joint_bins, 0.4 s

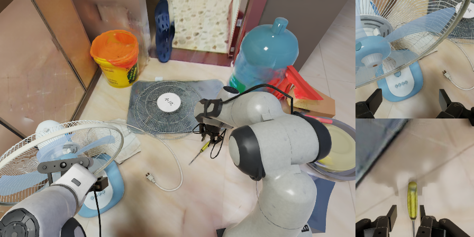R joints 4 20 -4 -132 22 136 34, 468 -194 44, -21 22 -95, -79 -61 3, 40. L joints 7 -91 7 -168 4 105 9, 244 286 395, 48 1 -88, -1 -100 -2, 88. Camera 19 33 1080, 51 -8 -86, -16 -99 0

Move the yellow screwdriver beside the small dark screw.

127 133 130 128 130 133 126 116 128 128 128 128 128 128 128 255
